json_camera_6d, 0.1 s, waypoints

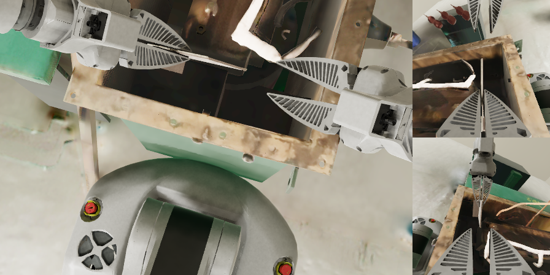R 106 -77 722, -65 -32 69, 25 -95 -20, 35. L -39 -128 795, 70 10 71, -25 96 11, 5. Camera 1119, 0 -16 -99
{"right": {"position": [0.106, -0.077, 0.722], "rotation": [-0.714, -0.042, -0.699, 0.251, -0.947, -0.199], "gripper": 0.035}, "left": {"position": [-0.039, -0.128, 0.795], "rotation": [0.674, 0.253, -0.694, -0.249, 0.962, 0.109], "gripper": 0.005}}

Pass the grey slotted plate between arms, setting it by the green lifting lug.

{"right": {"position": [0.078, -0.086, 0.726], "rotation": [-0.726, -0.014, -0.687, 0.247, -0.938, -0.242], "gripper": 0.036}, "left": {"position": [-0.040, -0.128, 0.796], "rotation": [0.674, 0.257, -0.693, -0.255, 0.961, 0.109], "gripper": 0.000}}
